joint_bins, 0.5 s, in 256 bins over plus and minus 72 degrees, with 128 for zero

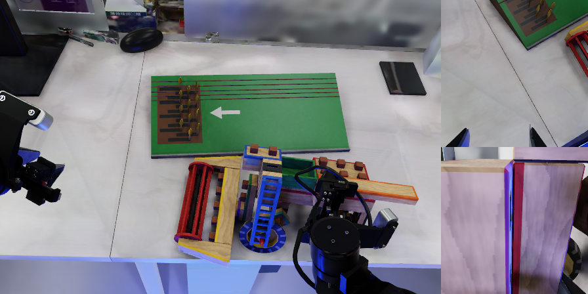R joints 39 76 21 34 42 104, 327 -179 112, 95 -7 -29, -29 1 -96, 79. L joints 3 55 56 -46 18 20, 283 264 202, 65 -28 -71, -40 -92 -1, 44. Camera -10 8 700, 57 0 -82, 7 -100 5

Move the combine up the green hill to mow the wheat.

123 117 132 115 123 125 114 128 128 128 128 128 128 129
